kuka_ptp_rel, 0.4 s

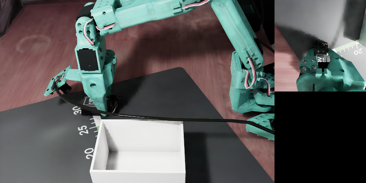R joints 1 31 -15 74 -88, 242 -15 18, -2 -1 -100, 2 100 -1, 28. Camera 133 395 370, 10 -78 -62, -99 -8 -7

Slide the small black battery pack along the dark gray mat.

PTP_REL {A1 -0.42, A2 0.22, A3 0.07, A4 -0.36, A5 -0.25}
GRIP(13.5)
